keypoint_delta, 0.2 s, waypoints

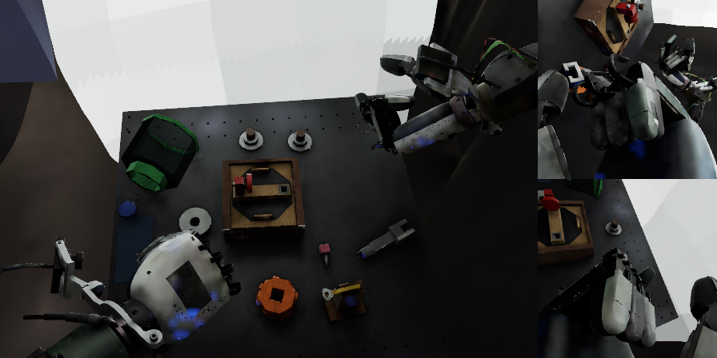R 159 535 479, -25 45 86, 54 -68 51, 44, tips 39 105 68, 42 36 74, 23 74 2, 36 73 -13, 47 71 -29. L -107 568 179, 11 98 18, 70 -20 69, 11, tips 34 -89 74, 32 -49 76, 25 -73 17, 41 -70 5, 56 -67 -8. Camera 690, 0 86 50, 100 0 0

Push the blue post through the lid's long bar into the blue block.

R500500500497504498504495504t500500500i500500500 L520491504480498514493494533t500499500i500500500
